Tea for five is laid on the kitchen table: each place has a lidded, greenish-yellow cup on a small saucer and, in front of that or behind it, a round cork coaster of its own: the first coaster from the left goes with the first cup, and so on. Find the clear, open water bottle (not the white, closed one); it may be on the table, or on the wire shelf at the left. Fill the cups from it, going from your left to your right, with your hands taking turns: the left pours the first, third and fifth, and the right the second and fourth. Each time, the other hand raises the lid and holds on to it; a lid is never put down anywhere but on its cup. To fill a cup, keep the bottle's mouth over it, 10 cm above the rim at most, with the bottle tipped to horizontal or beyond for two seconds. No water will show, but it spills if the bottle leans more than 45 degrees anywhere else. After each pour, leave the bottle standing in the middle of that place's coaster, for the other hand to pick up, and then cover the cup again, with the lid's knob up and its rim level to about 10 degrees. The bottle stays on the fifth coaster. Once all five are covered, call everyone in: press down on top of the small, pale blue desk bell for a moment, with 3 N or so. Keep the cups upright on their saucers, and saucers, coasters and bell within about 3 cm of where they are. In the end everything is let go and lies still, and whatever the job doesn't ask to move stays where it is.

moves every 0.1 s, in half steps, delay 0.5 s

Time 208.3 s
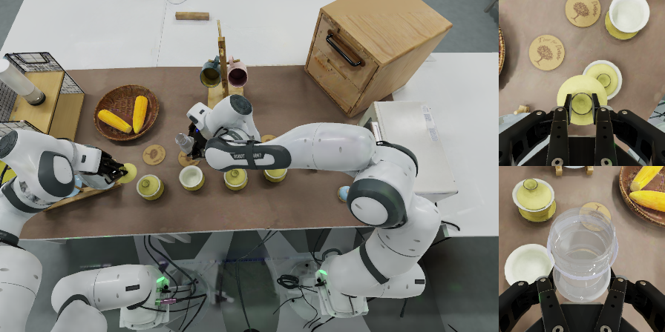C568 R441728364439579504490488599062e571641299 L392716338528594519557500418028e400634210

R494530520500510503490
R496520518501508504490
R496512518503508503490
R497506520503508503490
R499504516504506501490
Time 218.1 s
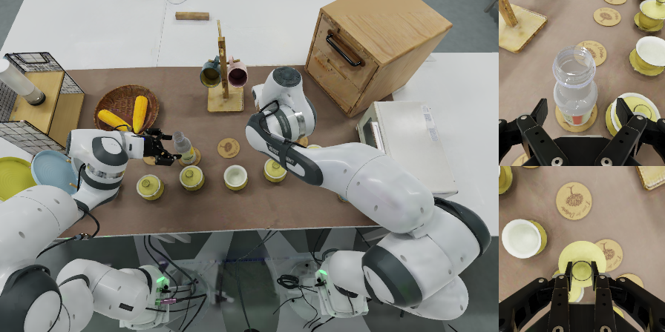C568 R508717369485599507545500589028e574626261 L435728365565570530544497410087e391626242

L499506513504496504500
L499502510506496503500
L497502508506496503500
L499504507506496503500
L499504504503498503460
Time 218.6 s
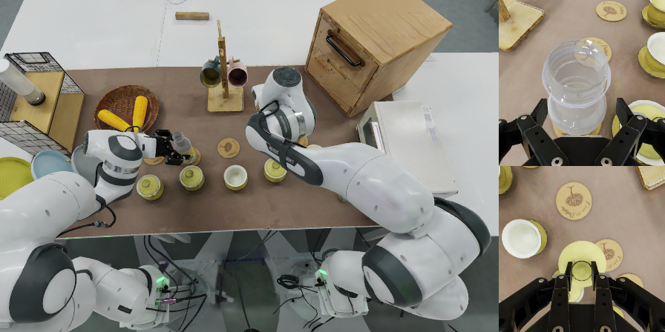C568 R508717369485599507545500589028e574626261 L440736368565570529544497410087e395626251

L499504501501498501460
L497502500501500501460
L497502500501500501460
L497502497500500500460
L497500497500500500460
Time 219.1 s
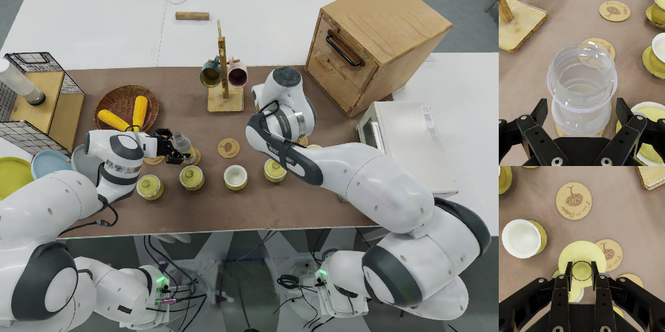C568 R508717369485599508545500589028e574626261 L440736370564570531545499411087e395626252

L497494497500500500460
L497486497
L497466497
L497448497
L499442496
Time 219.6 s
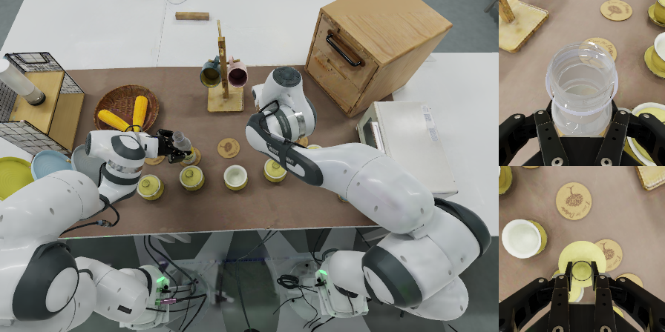C568 R508717369485599508545500589028e574626261 L440736370563571532545500411063e396626252

L500442494
L503456492
L503470492
L503480492493500499490
L501486490493500499490
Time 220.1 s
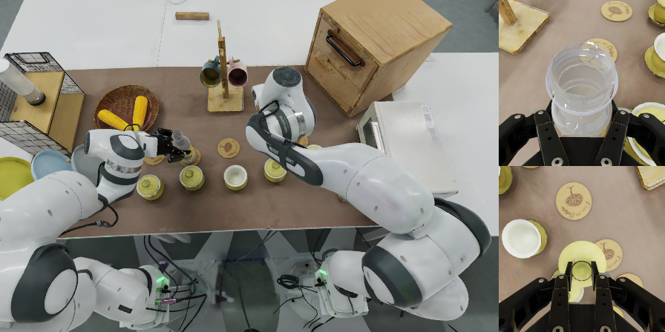C568 R508717369485599508545500589028e574626261 L440734370563571533545501411063e395626251

L501486490493500499490
L503486492494500497490
L503486492
L504488493
L503492494
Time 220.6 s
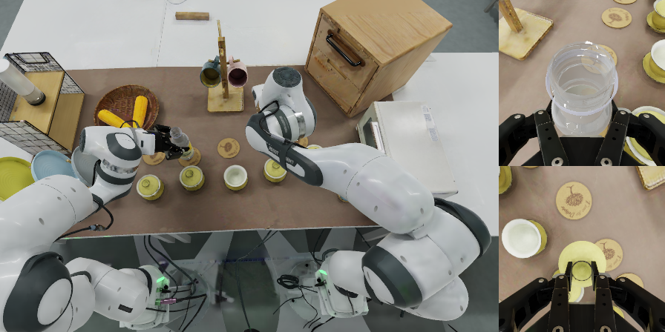C568 R508717369485599508545500589028e574626261 L440729371562570534545503411063e394625248

L503496497
hold
hold
hold
hold
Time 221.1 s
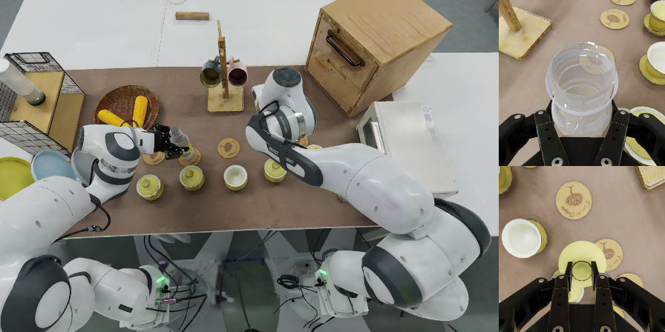C568 R508717369485599508545500589028e574626261 L440728370563571532545500411063e394625246

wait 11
L507502499501504504490
L514500497504510507490
L538498490510524513490
L561494487514534520490
L586494479520548528490
L602496475523558534490
L609498468523562537490
L609500465520564540490
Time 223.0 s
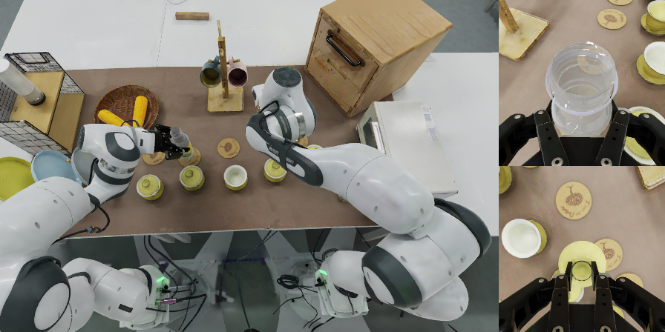C568 R508717369485599508545500589028e574626261 L441728369563572531543501410063e394625246

L601500465517558540490
L595498465514554540490
L576500472510540533490
L558500479507530527490
L533516493510516524490
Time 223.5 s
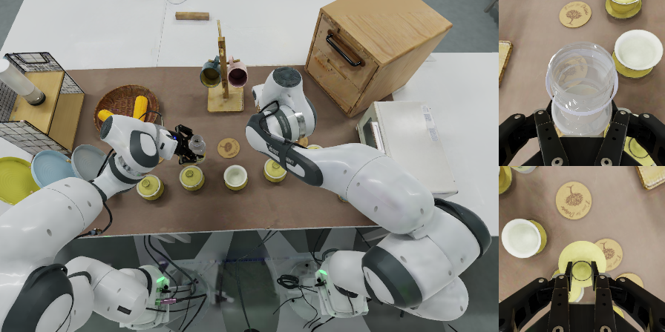C568 R508717369485599508545500589028e574626261 L458728361556581518510515402063e396625246

L516530501514508525490
L507542510521502527490
L503552514527500527490
L499550513527500527490
L496544513525500526490
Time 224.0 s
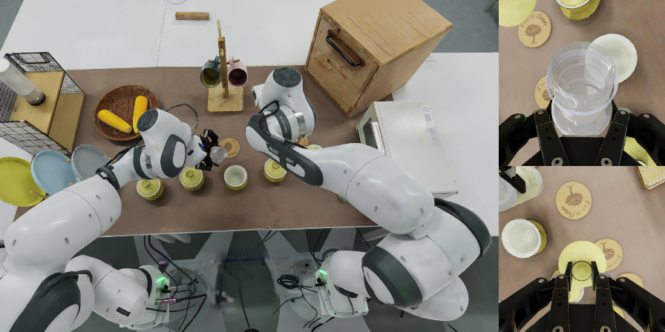C568 R508717369485599508545500589028e574626261 L472729354540591511477522405063e400625247

L494528514525498523490
L494518517525498520490
L493508516524500518490
L493502516523500517490
L493494516523500520490
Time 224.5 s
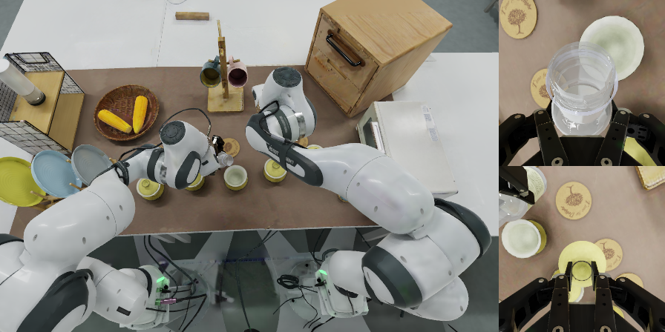C568 R508717369485599508545500589028e574626261 L473737354523595521469527409063e403626249

L493490516524500521490
L493484516528502526490
L493476516531502528490
L489464517535500535490
L486452520539500543490
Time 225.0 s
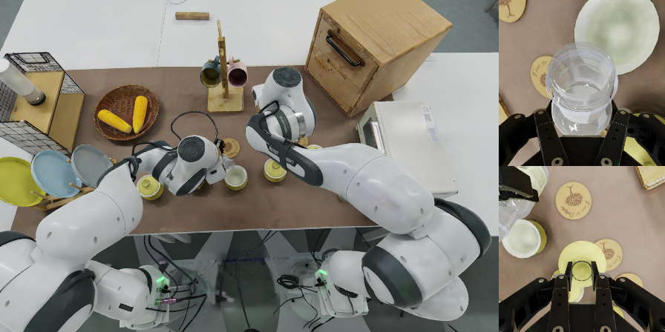C568 R508717369485599508545500589028e574626261 L470740356508594534464534413063e406626250

L487436518545498548490
L490426518549500552490
L497426514547500550490
L501430510544500547490
L506446509532500533490
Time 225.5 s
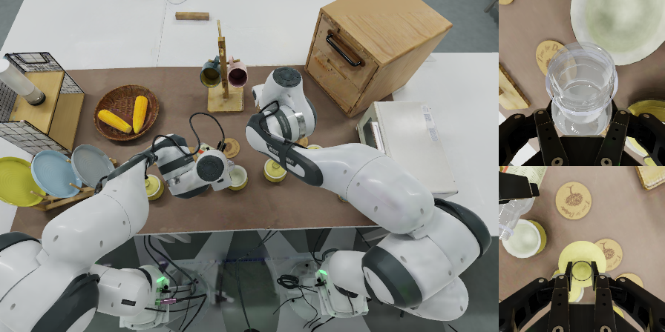C568 R508717369485599508545500589028e574626261 L467739359490586550456541421063e408626249

L510464507523502523490
L510484507510502513490
L508494506504500507490
L510498504
L513500504
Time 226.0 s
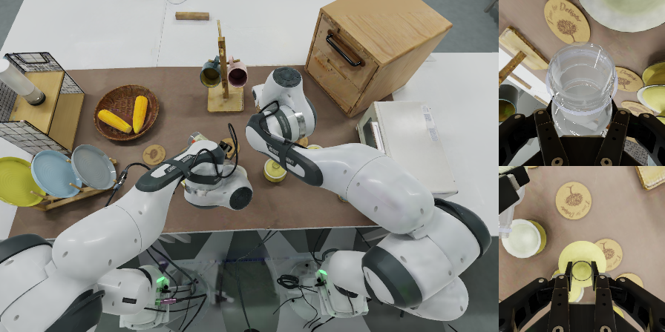C568 R508717369485599508545500589028e574626261 L464728361465560572442546433063e411627246

L514500503
L513500501
L511500500
L507500501
hold
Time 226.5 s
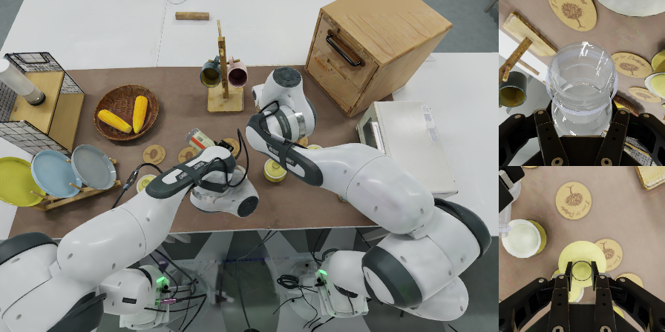C568 R508717369485599508545500589028e574626261 L464725361461552576439547436063e412627247

hold
hold
hold
hold
hold
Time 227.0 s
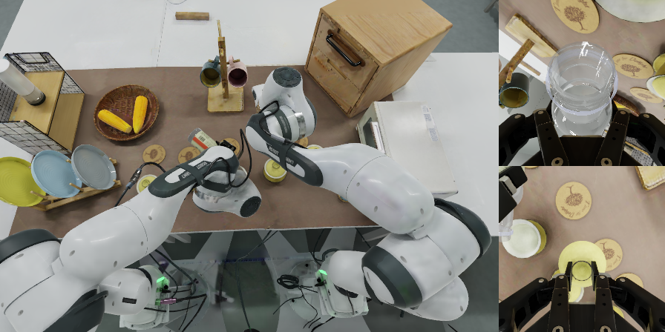C568 R508717369485599508545500589028e574626261 L466725361461552576438546437063e412627248

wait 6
L499506499496502496490
L499510499492502491490
L500526497480502477490
R499500499 L501540496468502465490
L501550490458500452490
L501552487453500445490
L507548482453502442490
L511542477456502442490
L514532475463502449490
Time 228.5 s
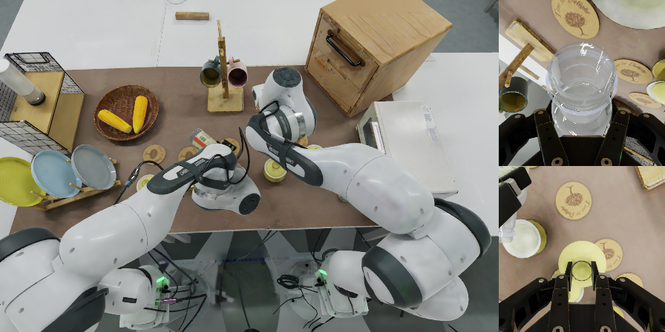C568 R508717369485599508545500589028e574626261 L467727362464558574440546435063e412627249

L518522473469500455490
L520512472475500460490
L520506475477500466490
L516500479480500469490
L514494483482500470490
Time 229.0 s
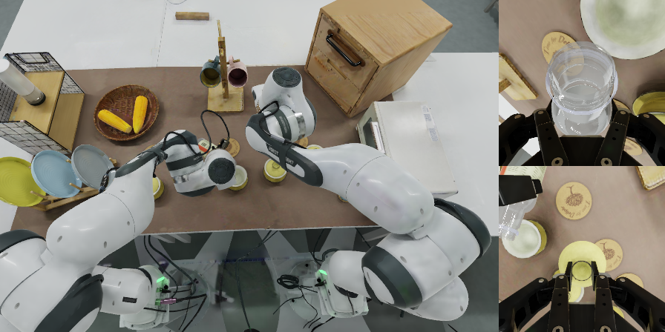C568 R508717369485599508545500589028e574626261 L468737361487585551455541420063e409626250

L511488486483500469490
L510480487485498470490
L509466489482498470490
L506456489480498469490
L506440489476498467490
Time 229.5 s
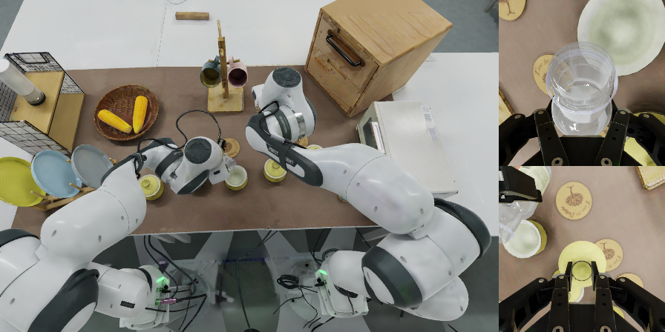C568 R508717369485599508545500589028e574626261 L471740357507594534464534413063e407626251

L506428489473498465490
L506432494476496467490
L506442500482494470490
L507458518486482469490
L510472533489472463490
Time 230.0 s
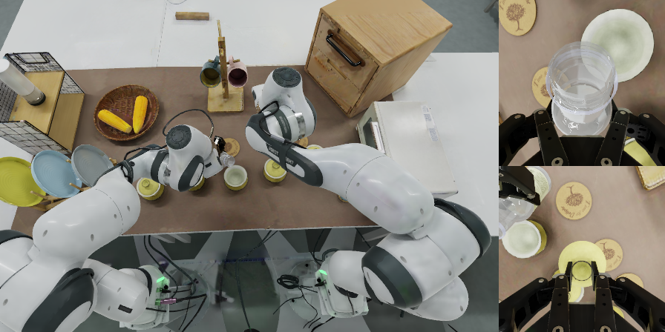C568 R508717369485599508545500589028e574626261 L473738355523595522469529409063e405626250

L513484550489458458490
L517494565489446455490
L521506581487436456490
L527518586486432458490
L529528592483432460490
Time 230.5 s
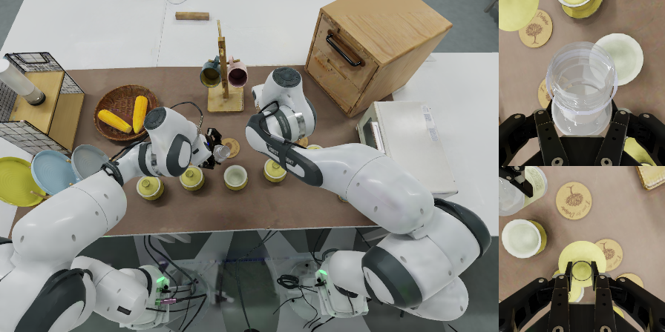C568 R508717369485599508545500589028e574626261 L474728356540591512478522405063e402626249

L528534596482434465490
L520534591485444473490
L512532583486452480490
L504532564490466487490
L498532544494474491490
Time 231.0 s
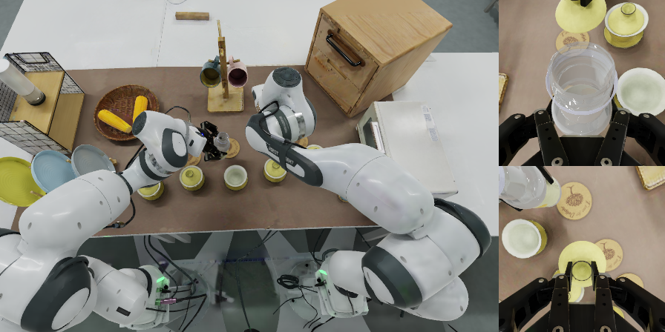C568 R508717369485599508545500589028e574626261 L478727366559578521516515402063e403626254

L493532530497482497490
L490532524500486500490
L489522520500488500490
L489514520503490500490
L489508517503490500490
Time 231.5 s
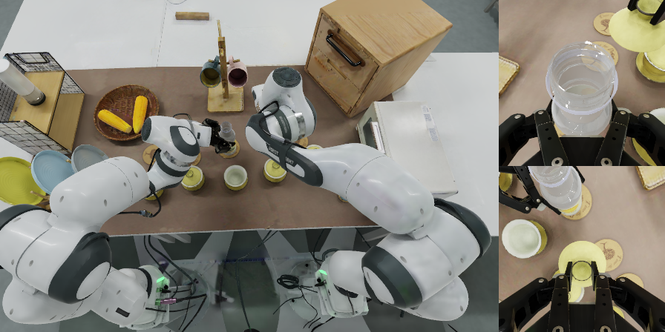C568 R508717369485599508545500589028e574626261 L483733377563571530542501409063e409628264

L487508516501490501490
L487508516501490501490
L487508516501490501490
L487504513501492501525
L490502510501494501525
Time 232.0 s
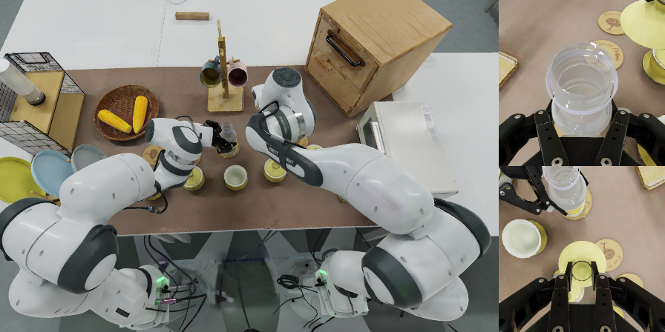C568 R508717369485599508545500589028e574626261 L483736378564571531544499410063e411629267

L491502506499496501525
L494502503499498501520
L490492499500498500507
L486482494
R492504491 L466454483
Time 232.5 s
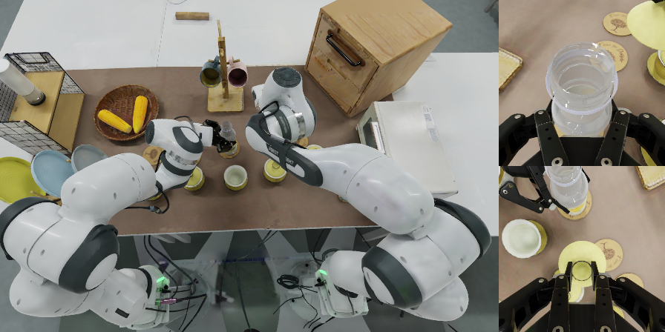C568 R508717369485599508545500589028e574626261 L483736380563570533547500412065e411630268

R484508482 L449428472
R462524456 L435412457497502500500
R445536433 L427408443494502500500
R427550406 L413412432489512506500
R417560388 L400418428486520511500
